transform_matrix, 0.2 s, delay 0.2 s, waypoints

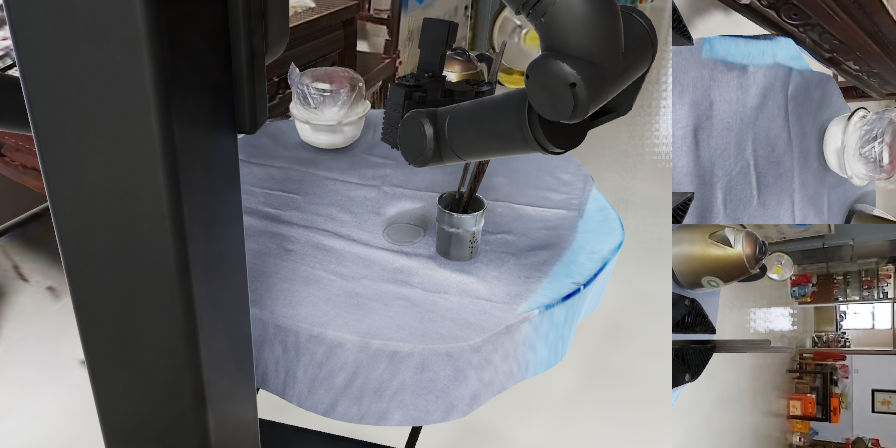R 359 -293 286, 94 -31 -16, -31 -95 0, 10. L 256 231 127, 80 -10 -60, -15 -99 -3, 108. Camera -816 -412 729, 81 26 -52, 31 -95 0
right matrix: 0.147 -0.314 0.938 0.359 -0.052 -0.949 -0.310 -0.293 0.988 -0.003 -0.156 0.286; gripper: 0.010
left matrix: 0.587 -0.149 0.796 0.256 -0.111 -0.988 -0.104 0.231 0.802 -0.027 -0.596 0.127; gripper: 0.108

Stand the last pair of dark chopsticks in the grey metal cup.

right matrix: 0.153 -0.316 0.936 0.352 -0.052 -0.949 -0.312 -0.292 0.987 -0.001 -0.162 0.231; gripper: 0.000
